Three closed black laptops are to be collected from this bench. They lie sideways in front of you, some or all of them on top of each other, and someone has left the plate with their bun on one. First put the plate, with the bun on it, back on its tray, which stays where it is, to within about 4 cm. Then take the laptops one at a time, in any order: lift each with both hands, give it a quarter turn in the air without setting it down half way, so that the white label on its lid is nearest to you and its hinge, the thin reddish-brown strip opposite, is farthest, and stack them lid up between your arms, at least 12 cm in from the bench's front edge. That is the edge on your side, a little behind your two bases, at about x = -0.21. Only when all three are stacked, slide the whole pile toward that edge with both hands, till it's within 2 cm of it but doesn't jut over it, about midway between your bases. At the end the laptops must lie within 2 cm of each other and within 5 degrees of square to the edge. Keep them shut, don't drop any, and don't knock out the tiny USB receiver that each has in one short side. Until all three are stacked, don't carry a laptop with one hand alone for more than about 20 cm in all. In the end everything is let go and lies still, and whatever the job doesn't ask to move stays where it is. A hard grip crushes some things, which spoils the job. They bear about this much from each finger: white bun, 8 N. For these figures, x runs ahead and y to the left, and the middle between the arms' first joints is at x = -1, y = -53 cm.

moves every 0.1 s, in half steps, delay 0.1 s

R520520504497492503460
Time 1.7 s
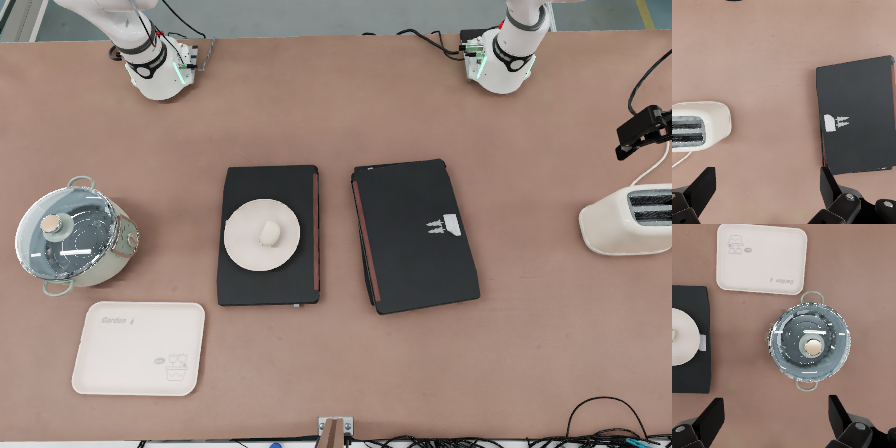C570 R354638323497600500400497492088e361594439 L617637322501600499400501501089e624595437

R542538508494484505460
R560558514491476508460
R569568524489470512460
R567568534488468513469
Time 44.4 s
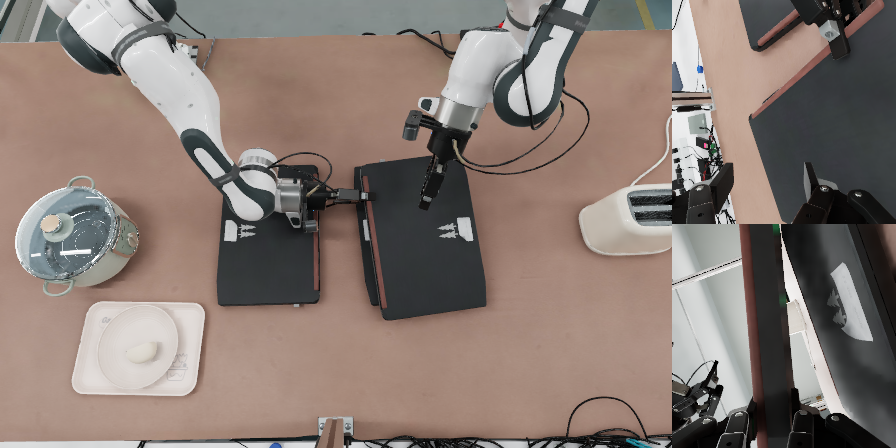C570 R523735349600502497499595532029e400639396 L549709330474576440528565571065e618595437

R496484517494498500490 L534518433500534503500
R496486514494498500490 L541522435499538501500
R498488510 L538520440497538503500
R498488507 L552526441496540504500
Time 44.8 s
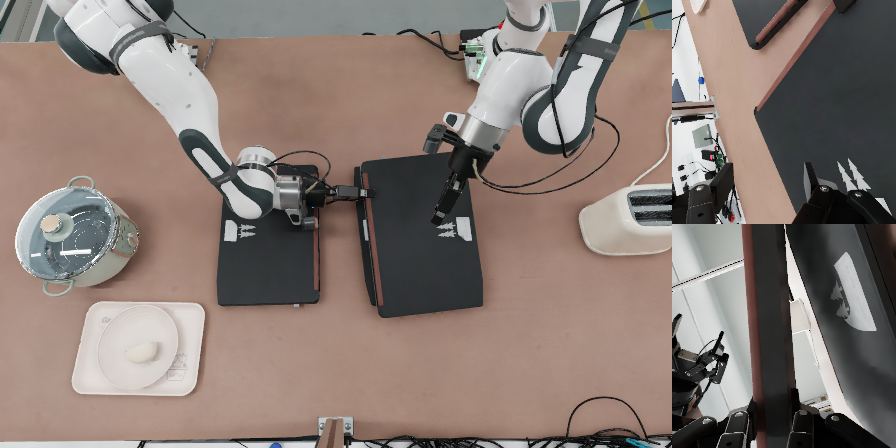C570 R523734351600501497500595531029e400638396 L555710323467576443536565567065e622597430

R500490506 L561532446494542505500
R500490503 L548528458494538508500
R501490501 L552528468492536512500
R503490500 L555528475489538515500
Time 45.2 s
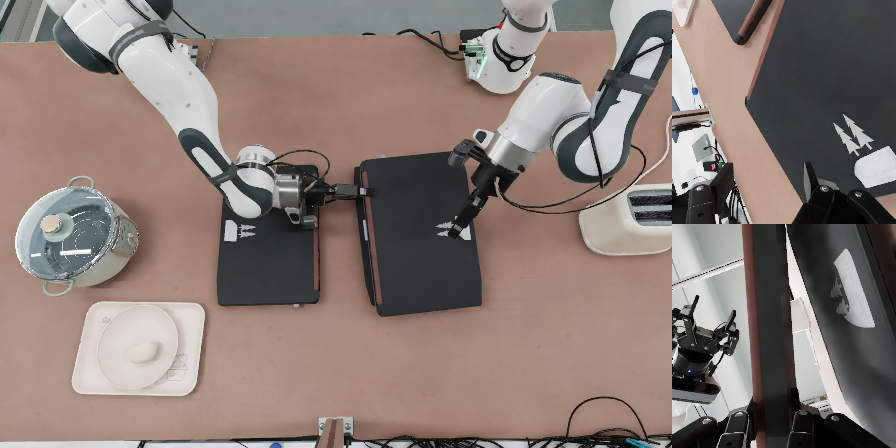C570 R522734351600501497500595530029e400638396 L567716318460576448549565558065e637604420

R503490500 L558528478486540515500
R503492500 L564528481483540517500
R503492497 L563528484483538517500
R503494497 L563528487482538519500
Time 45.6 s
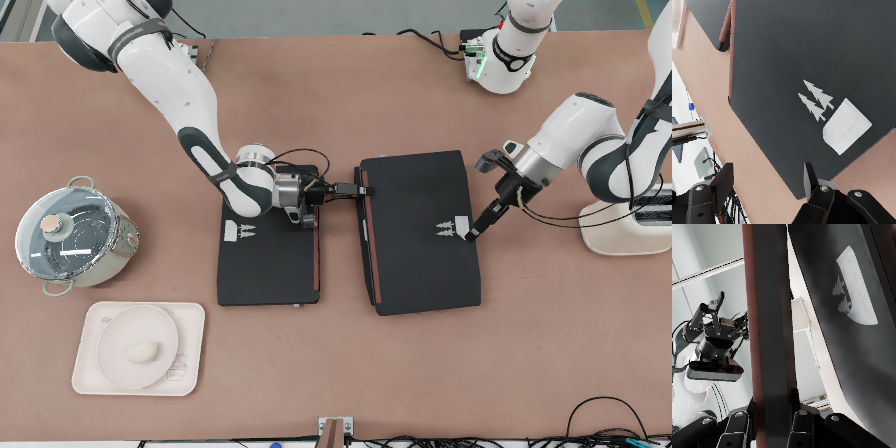C570 R522734352600501497500595530029e399637396 L577723317452574452556568548065e653612414

R503496497 L543512486483530517500
R503498497 L532518485484524515500
R502500496 L523522487487522512500
R502502496 L519524488487520509500
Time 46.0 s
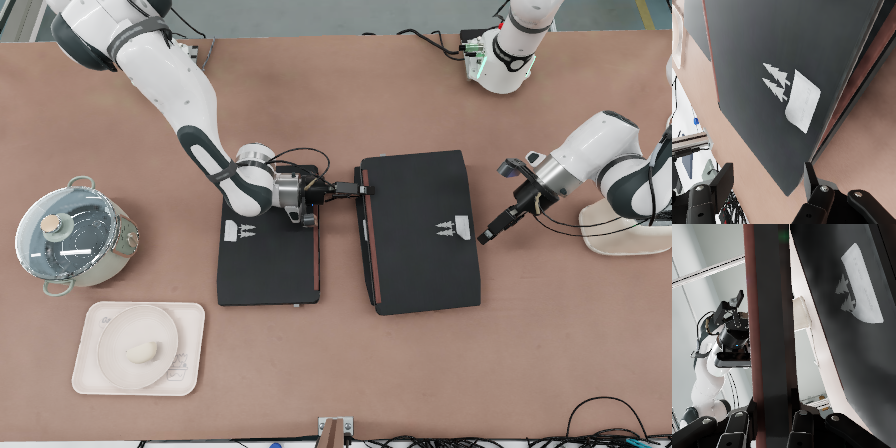C570 R522733352600501497500596529029e399637397 L586730318442569456558572537065e666623410

R502502496 L519520488488518511500
R502502496 L515510487488514511500
R502502496 L505508488490510509500
R502502496 L501504489491508508500
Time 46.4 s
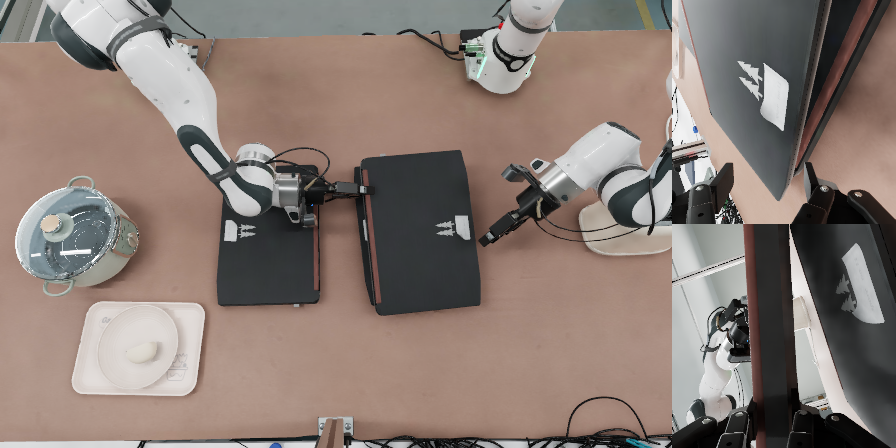C570 R522733352600501497500596529029e399637397 L588735317439567458559574532065e670629408

R503502497 L501502489491506508500
R503502497 L502502487493506507500
R503504497 L504504483491504505500
R503504497 L504506483491504505500
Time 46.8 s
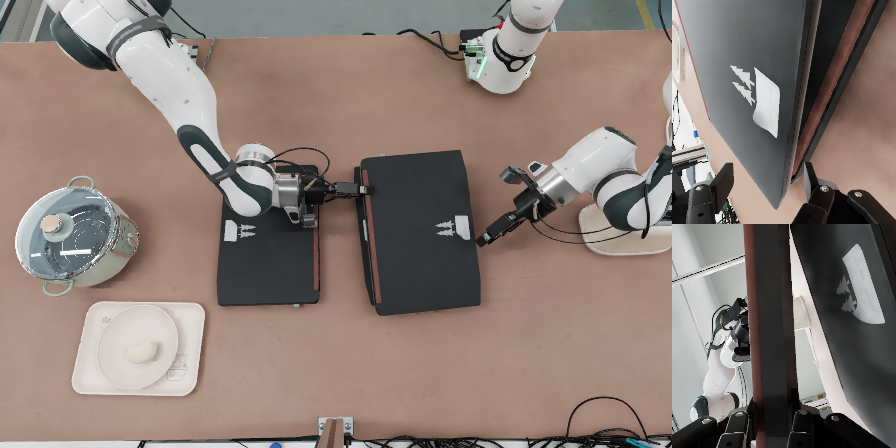C570 R522733352600501498499596529029e399637397 L587738318438567459559574532065e671632407

R503504497 L504504483491504505500
R503504497 L502498485493504507500
R503504497 L505492485491502505500
R503504497 L505490485491502505500
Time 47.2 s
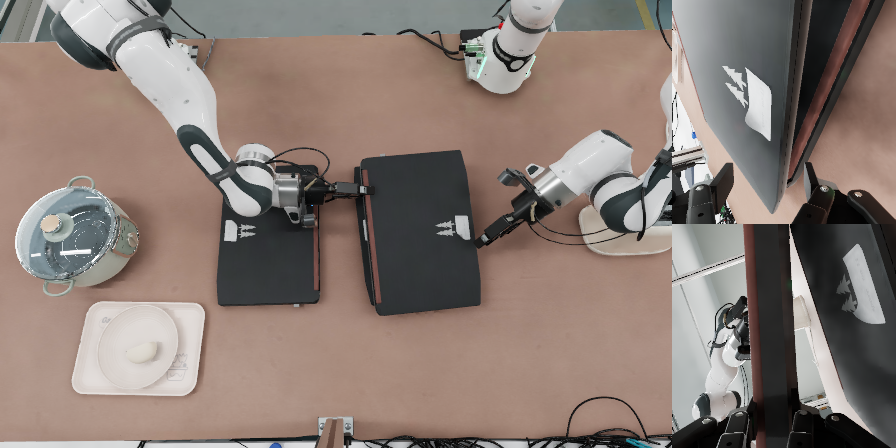C570 R522733352600501498499596529029e399637397 L586740318438567459559575532065e672634406

R503504497 L508486485491502505500
R503504497 L507484486491504505500
R501504499 L507484486493502507500
R501504499 L503486492494502505500
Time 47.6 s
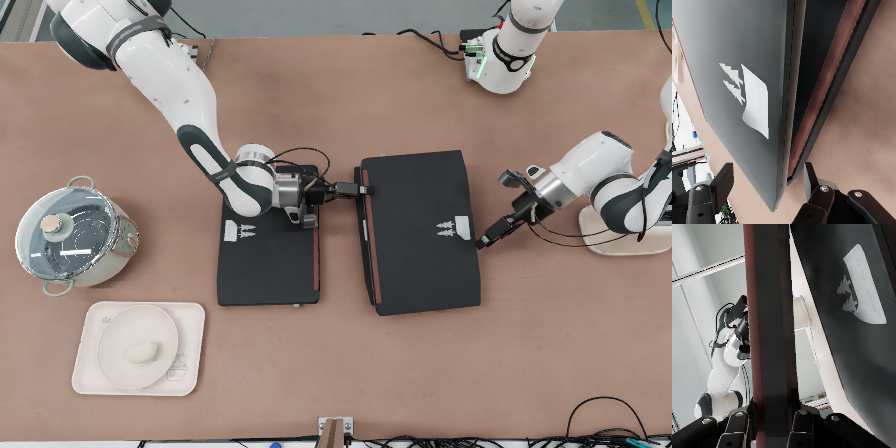C570 R522732352600501498500596529029e399637397 L587739316438566457559575530065e674636406

R501504499 L500490497
R501504499 L496496501
R501504499 L496498504
R501504499 L494500502
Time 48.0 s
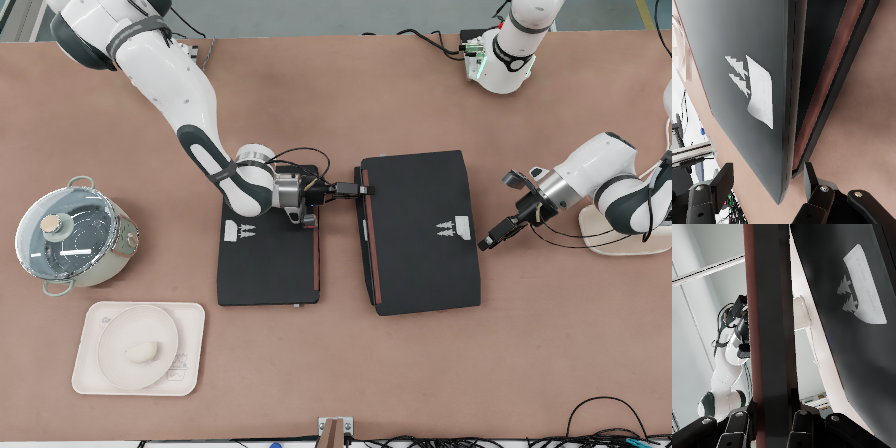C570 R522733352600501498499596529029e399637397 L587738316436563457557577528065e676638407

R501504499 L497500503
R501504499
hold
hold
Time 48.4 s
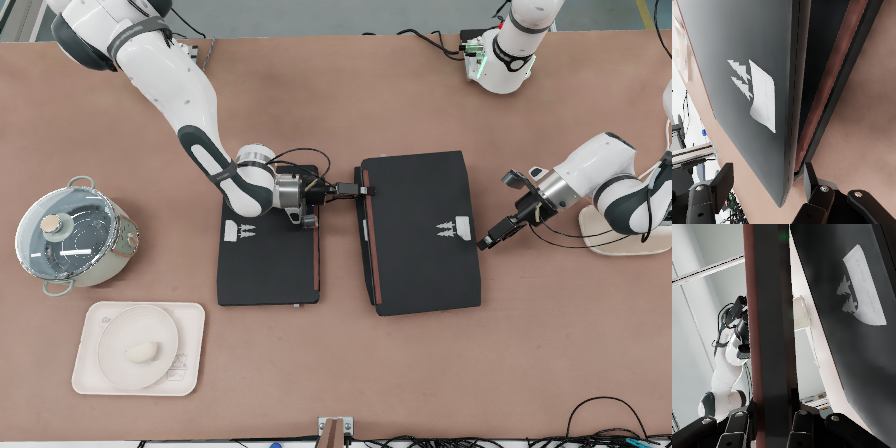C570 R523733351600501498500596529029e400637397 L587738316435563457557577528065e676638407

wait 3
L487514501503500503500
L476528497504500507500
L468538494502502509500
L465544488502500509500
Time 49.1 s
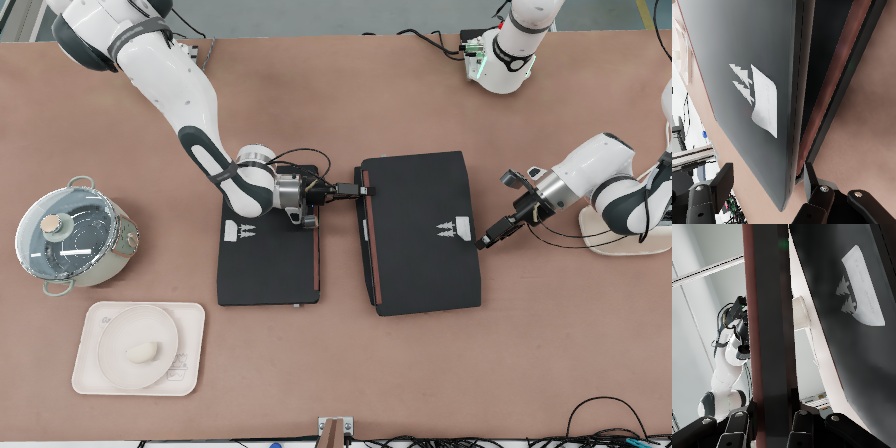C570 R523733351600501498500596529029e400637396 L585739316434562458556578528065e676640406

L467546481502500506500
L468546475
L469540471
L468534470
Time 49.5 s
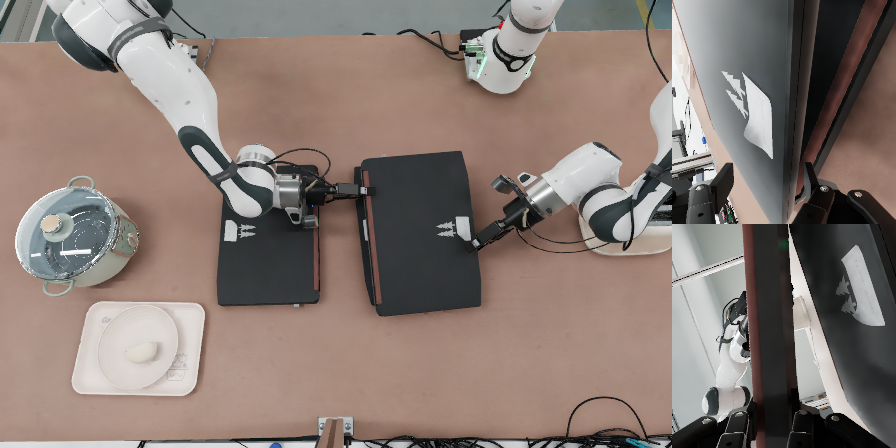C570 R523733351600501498500596529029e400637396 L580744315432561459554579528065e675646402

L468530470
L469528471
L480522478
L487516482
